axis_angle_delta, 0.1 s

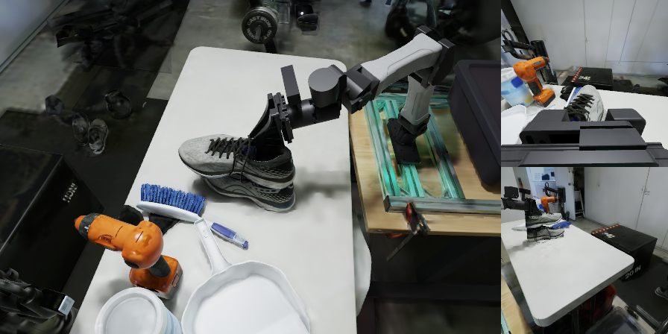R 512 264 192, 95 13 -28, 12 -99 -3, 19. Camera 503 759 768, 2 -58 -81, -100 -5 1

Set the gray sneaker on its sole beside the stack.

position: 0.8 -2.0 2.3; rotation: -0.25 -0.71 -0.66 7.2; gripper: 0.0
